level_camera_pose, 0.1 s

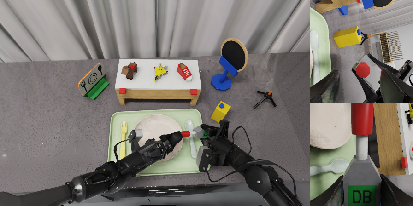R 160 603 257, -44 49 75, 10 -81 59, 38. L 60 579 223, 79 22 57, 34 -93 -12, 47. Camera 722, -1 85 53, 100 1 0
R540651314456549575510419559038 L515645306579522557534407488047

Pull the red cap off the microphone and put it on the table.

R540651314456549575510419558000 L520646309578522558535407488048
